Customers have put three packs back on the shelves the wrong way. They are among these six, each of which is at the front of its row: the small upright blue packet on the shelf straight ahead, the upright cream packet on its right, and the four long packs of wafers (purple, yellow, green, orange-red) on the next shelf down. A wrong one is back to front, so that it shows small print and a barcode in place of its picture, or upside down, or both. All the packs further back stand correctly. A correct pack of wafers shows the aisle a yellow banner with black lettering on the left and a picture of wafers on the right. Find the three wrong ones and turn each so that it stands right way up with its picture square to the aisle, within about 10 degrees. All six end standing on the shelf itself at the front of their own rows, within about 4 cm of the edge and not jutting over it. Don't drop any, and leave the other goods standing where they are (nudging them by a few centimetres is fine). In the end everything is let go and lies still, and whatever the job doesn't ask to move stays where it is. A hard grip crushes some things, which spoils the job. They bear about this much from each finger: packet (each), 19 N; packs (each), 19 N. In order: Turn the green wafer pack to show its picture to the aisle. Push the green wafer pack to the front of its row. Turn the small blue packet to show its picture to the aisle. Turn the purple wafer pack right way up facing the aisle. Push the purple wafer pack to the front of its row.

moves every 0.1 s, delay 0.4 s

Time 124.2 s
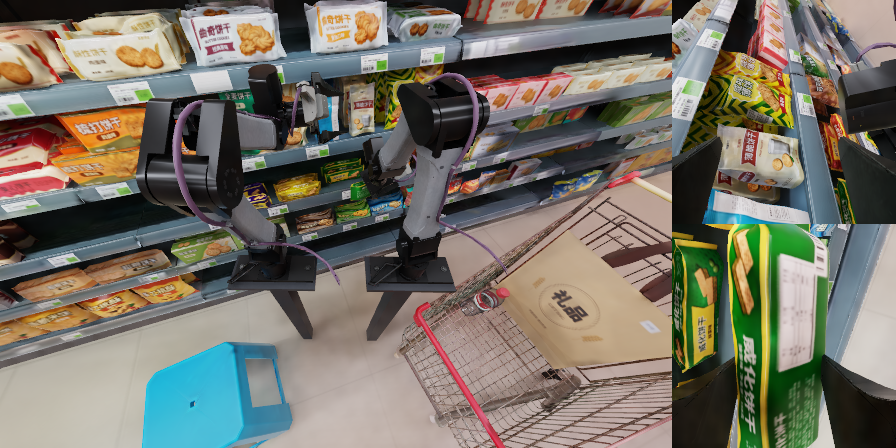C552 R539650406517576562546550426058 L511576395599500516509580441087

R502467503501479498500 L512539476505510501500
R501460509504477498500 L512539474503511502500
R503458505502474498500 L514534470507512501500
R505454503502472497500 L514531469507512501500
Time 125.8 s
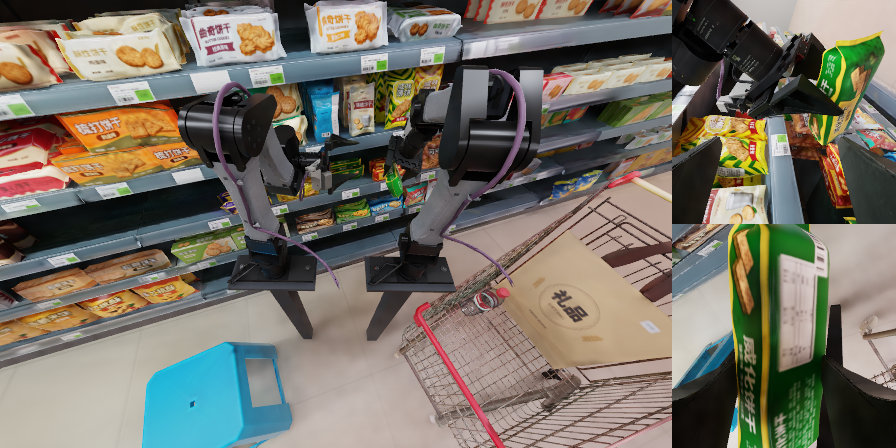C552 R550622388482592534596524487058 L520600380600500492497594466087

R468465492505472507500
R471469494505477508500
R474474495504481508500
R476478496504484507500
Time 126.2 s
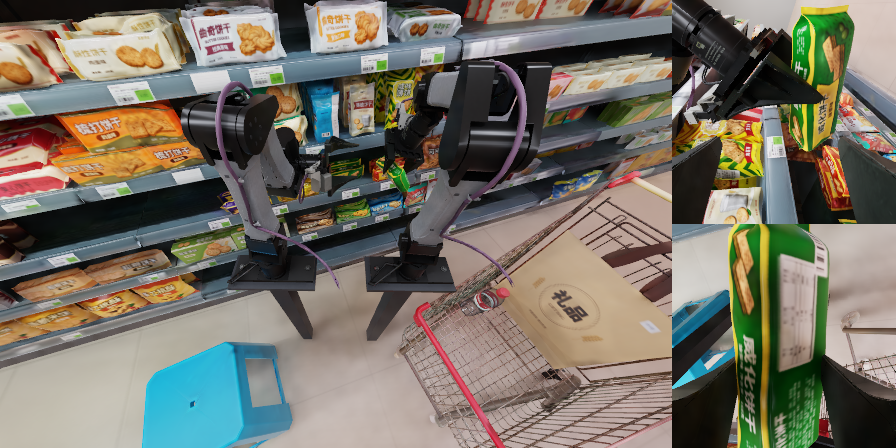C552 R547614384473593525596525512058 L520600380600500492497594465087

R478480497503487507500
R479482497503489507500
R481482498502490507500
R481483498502491507500
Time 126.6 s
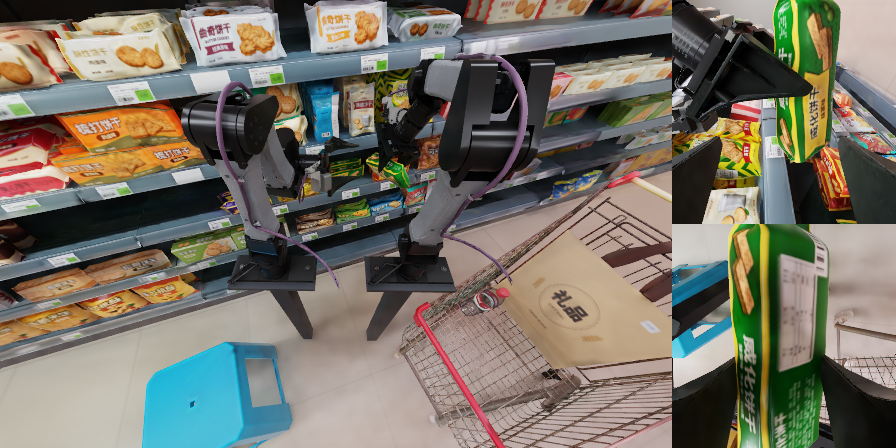C552 R541609381466592518591527530058 L520600380600500492497593464087

R481483498502491507500
R481485498502491507500
R483486499502493507500
R486487501502495507500
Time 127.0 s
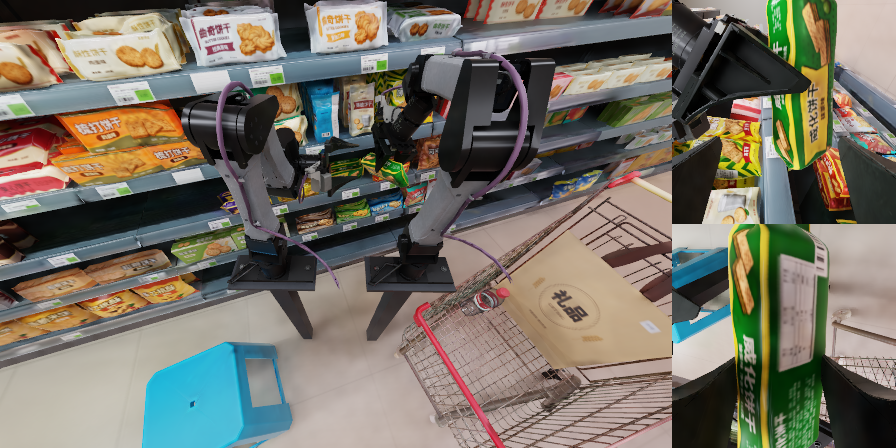C552 R539607379464592515589528536058 L520600380600500492497593464087

R487487502502496507500
R487487502502497507500
R487487502502497507500
R488488502501497506500
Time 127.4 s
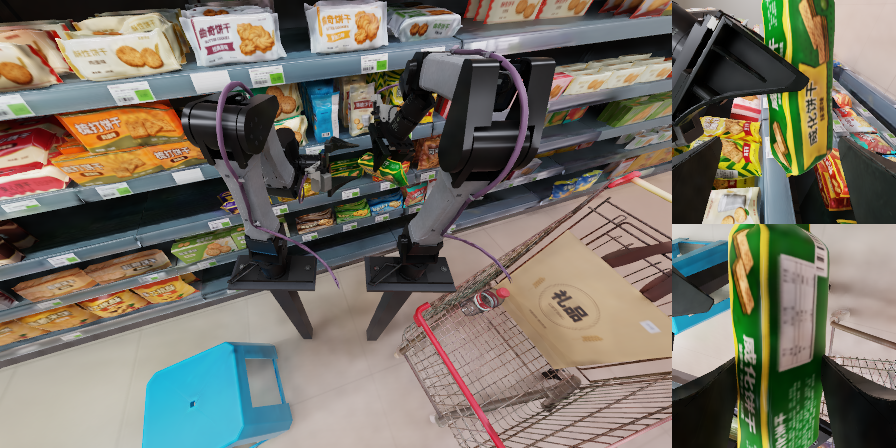C552 R537606378463592513587529540058 L520600380600500492497593464087

R489490501501497505500
R492495501501498504500
R496498500
hold
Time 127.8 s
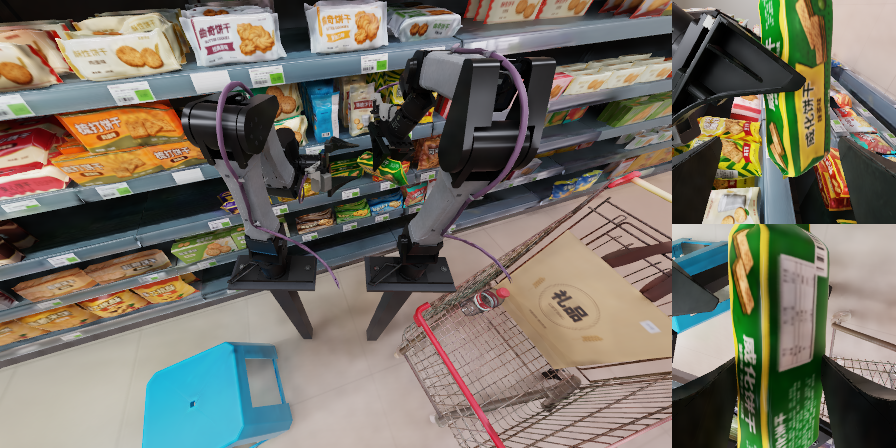C552 R536605378461591513586531541058 L520600380600500492497593464087

hold
hold
hold
L506504503500501501500
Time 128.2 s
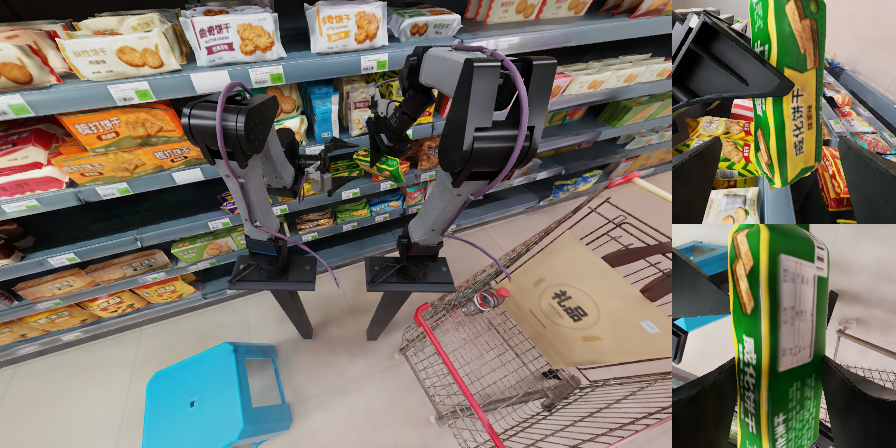C552 R534603379457589513584534543058 L520600380600500492497593464087

L511508506499503502500
L517503511504502501500
L518494518510500499500
L515494518508498499500
L512496519506497499500
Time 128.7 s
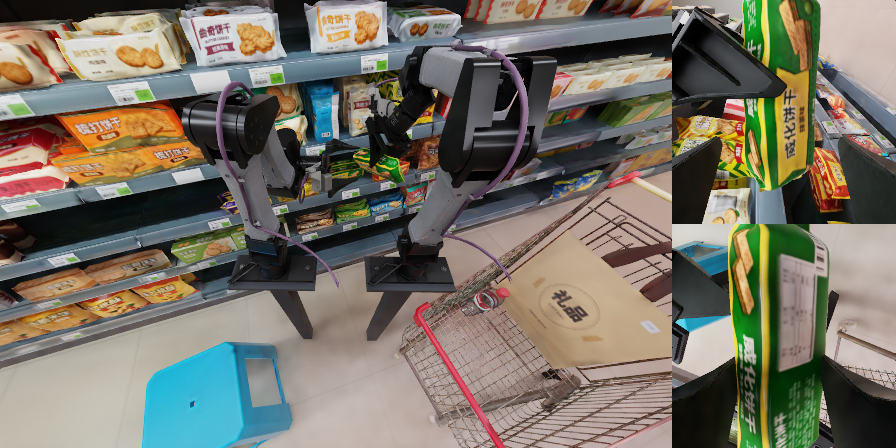C552 R534603379457589513584534543058 L521605378599502489494590456087

L511495518505497499500
L510495517504497499500
L509494516505497499500
L507493515504497499500
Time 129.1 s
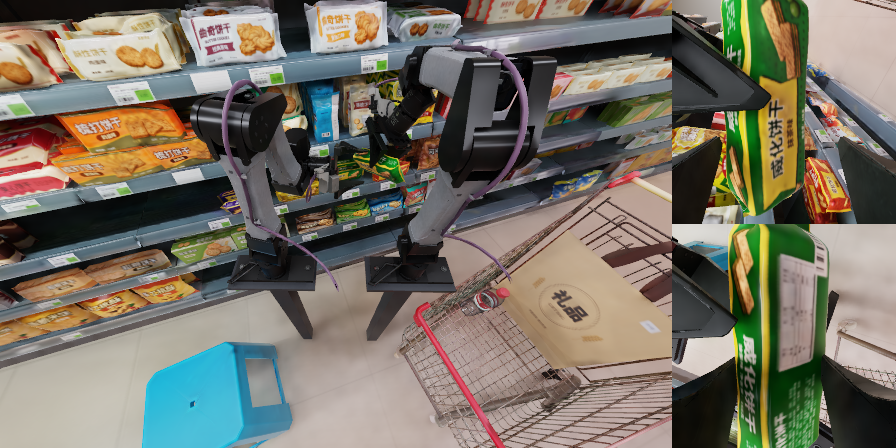C552 R534603379457589513584534543058 L526605380599502486493592461087

L507494515504497499500
L507495515503497499500
L509495515503497499500
L507494513503497499500
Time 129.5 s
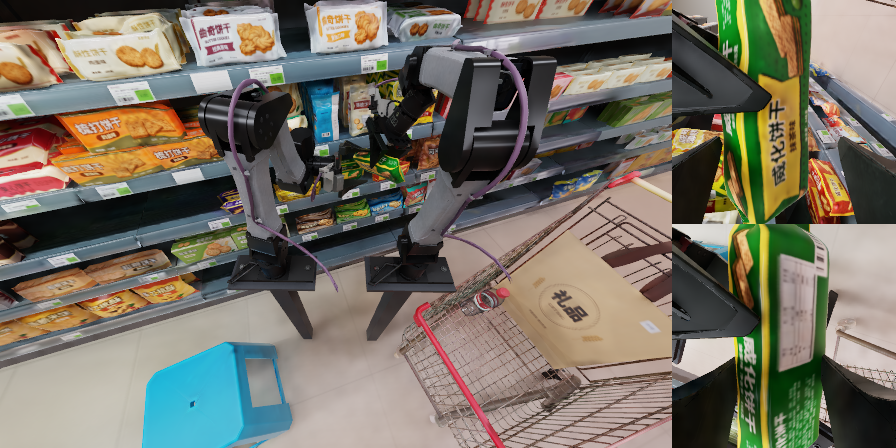C552 R534603379458590513584533543058 L529606382599502486493592461087

L504493512503497499500
L502493511503497499500
L502493510503498499500
L502493510503498499500
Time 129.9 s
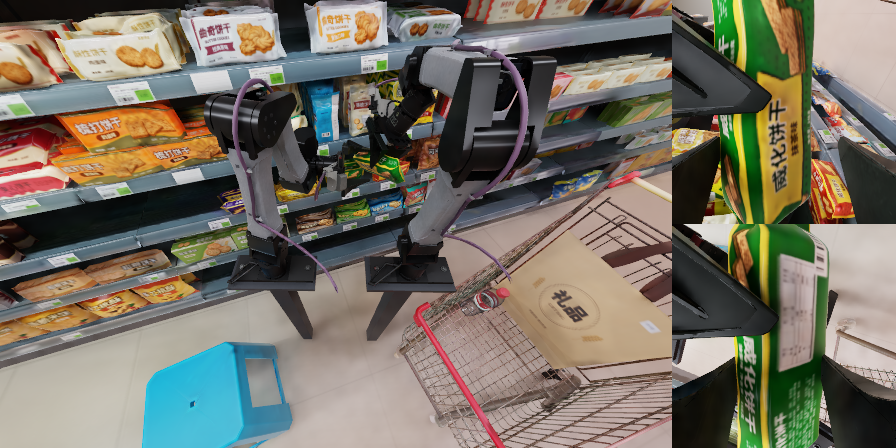C552 R534603379458590513584533543058 L531606383599502487493592462087

L502493510503498499500
L501494508503498499500
L501497505
L500499503
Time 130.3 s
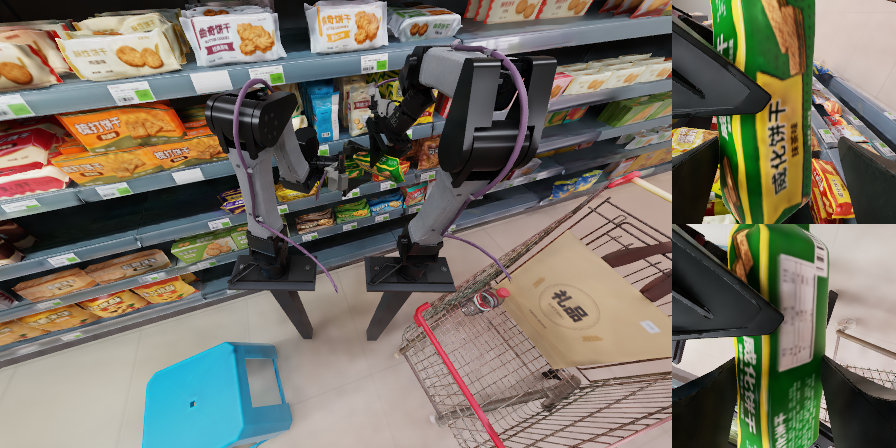C552 R534603379458590513584533543058 L531606384599502487493592462087

L500499501
hold
hold
L500499500500500500494
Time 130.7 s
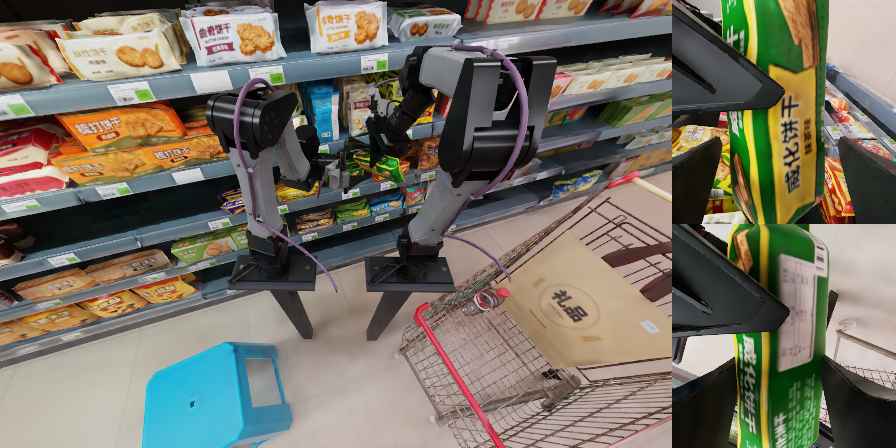C552 R534603379457589513584533543058 L531605386599502489495593464087

L500499500500500500494
L500499500500500500489
L500499500500500500489
L500499500500500500489
L500499500500500500489
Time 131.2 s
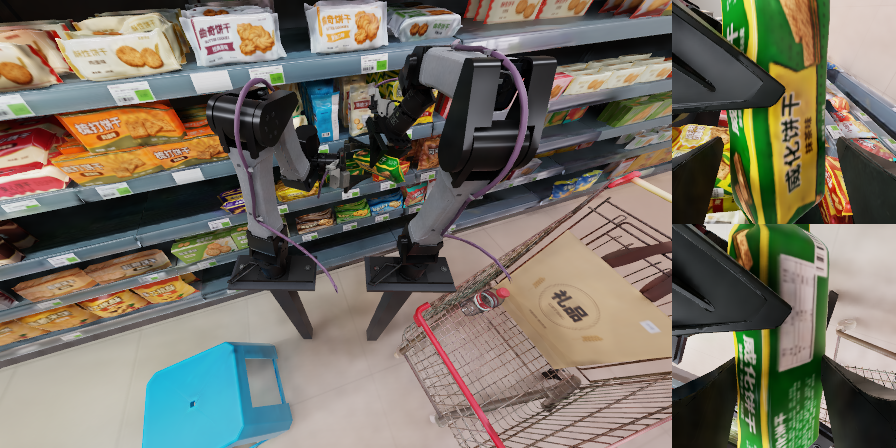C552 R534603379457589513584533543058 L531605386599502489495593464082

L500499500500500500489
L500500499500500500489
L500500499500500500489
L500500499500500500489
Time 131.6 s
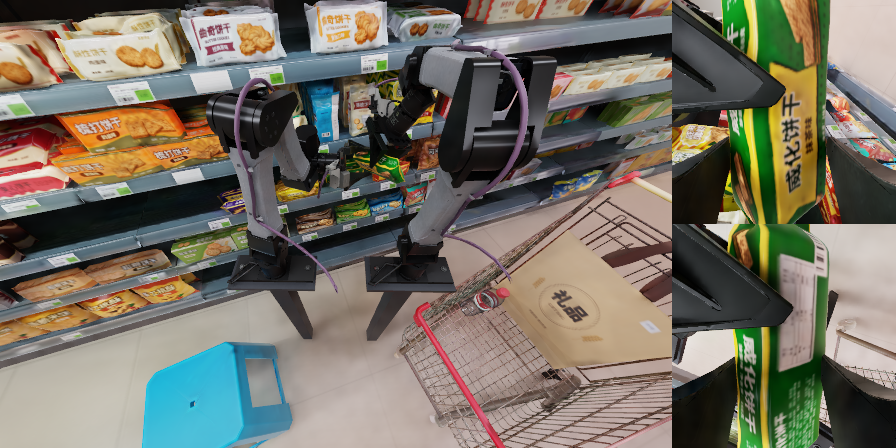C552 R534603379457589513584533543058 L532605386599501489495593464066

L500500499500500500489
L500500499500500500494
L500500499500500500494
L500500499500500500494
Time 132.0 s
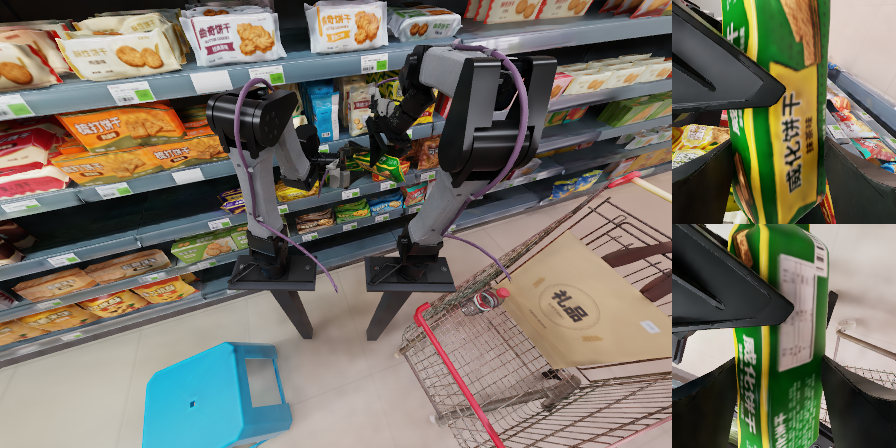C552 R534603379457589514584533543058 L532605386599501489495593464063

L500500499500500500504
hold
hold
hold
